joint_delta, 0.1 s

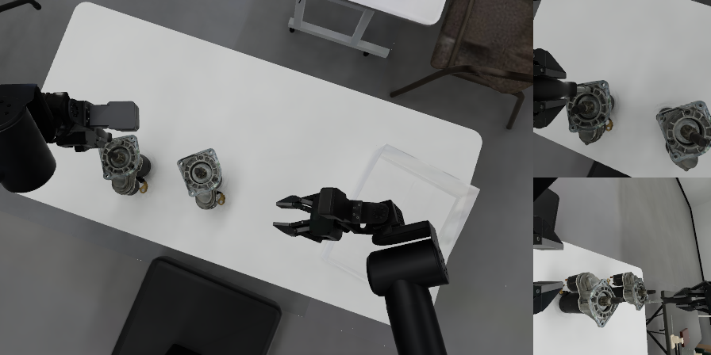R joints -69 -51 80 -84 -52 10 73, 452 -121 285, -26 82 -50, 96 21 -17, 34. L joints -115 51 -116 -107 48 71 -51, 470 288 302, 4 1 -100, -92 -40 -4, 23. Camera 430 -98 1156, 9 4 -99, 36 -93 0

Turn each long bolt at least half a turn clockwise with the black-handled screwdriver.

R500500500500500500500501 L532488550524553563551477
